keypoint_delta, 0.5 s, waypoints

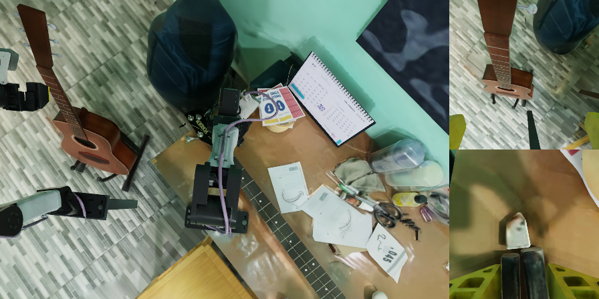R 48 1026 273, 26 91 31, 78 0 -63, 34. L -493 747 274, 7 89 44, 99 -3 -11, 94. Camera 1044, 0 99 17, 100 0 0

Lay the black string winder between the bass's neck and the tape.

R502500503513497501502496508
